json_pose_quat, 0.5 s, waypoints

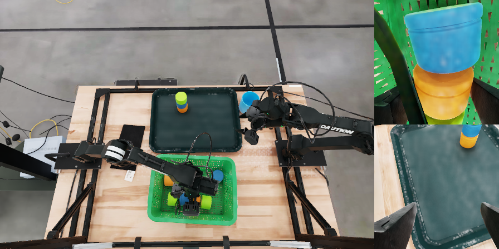R 85 -209 191, 23 68 -69, 95 -32 -1, 61. L -196 -18 38, -27 -11 -96, 96 -11 -26, 51. Camera -301 4 1036, 42 1 -91, -1 -100 -1
{"right": {"position": [0.085, -0.209, 0.191], "rotation": [0.230, -0.750, -0.534, -0.316], "gripper": 0.061}, "left": {"position": [-0.196, -0.018, 0.038], "rotation": [0.053, -0.732, -0.665, 0.138], "gripper": 0.051}}

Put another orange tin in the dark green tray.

{"right": {"rotation": [0.229, -0.750, -0.534, -0.315], "gripper": 0.062}, "left": {"position": [-0.192, -0.019, 0.054], "gripper": 0.038}}
